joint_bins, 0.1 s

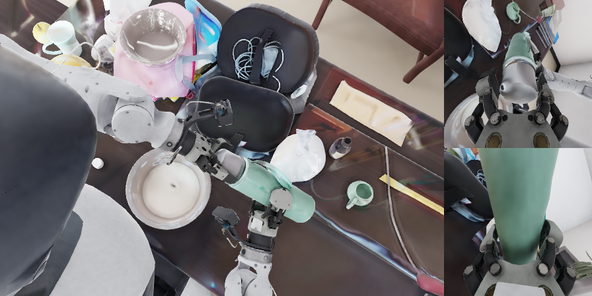R joints -115 -52 75 -108 -120 33 -15, 363 -211 175, 93 33 18, 4 -55 83, 87. L joints 20 -54 -7 -116 -15 23 -23, 336 -106 244, 19 -81 -55, -59 -54 60, 80. Camera 151 -205 1007, 27 17 -95, 55 -84 0

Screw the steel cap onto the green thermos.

128 128 128 128 128 128 128 98 120 128 136 128 153 115 124 157
